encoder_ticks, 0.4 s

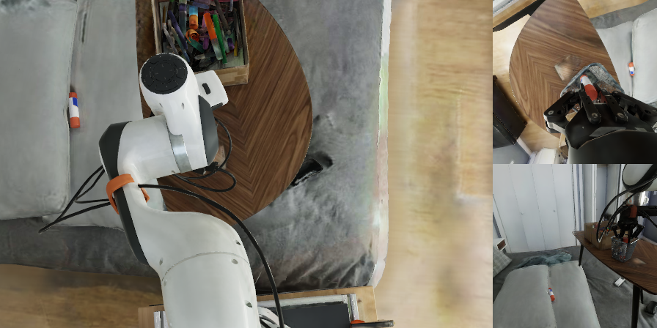R joints -8 -14 20 -136 5 124 33, 459 110 84, 0 0 -100, 39 92 0, 27. Camera 186 17 1131, 18 -2 -98, -9 -100 1
1962,1890,2277,504,2108,3462,2423,27

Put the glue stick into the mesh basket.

1963,1886,2276,505,2109,3456,2423,42
